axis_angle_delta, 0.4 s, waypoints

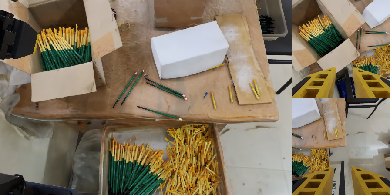R 284 -304 347, 42 4 -91, 6 -100 -2, 24. L 280 281 350, 48 -13 -87, -27 -96 -1, 24. Camera 58 5 651, 39 12 -91, 14 -99 -7

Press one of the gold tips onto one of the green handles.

right position: 2.2 6.4 -9.6; rotation: -0.24 0.95 0.20 9.3; gripper: 2.3
left position: 0.4 -9.7 -10.2; rotation: -0.01 0.03 -1.00 29.3; gripper: 2.4
